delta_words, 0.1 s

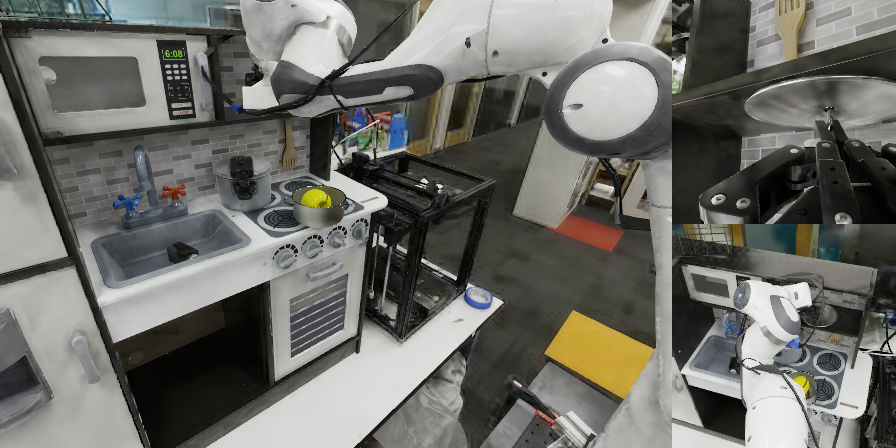R -128 151 863, -10 59 80, -99 1 -13, 5. Camera 904, 2 48 87, 100 -5 0

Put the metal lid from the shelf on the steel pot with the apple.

R right 6 up 7 near 10 tipaway 0 close 4
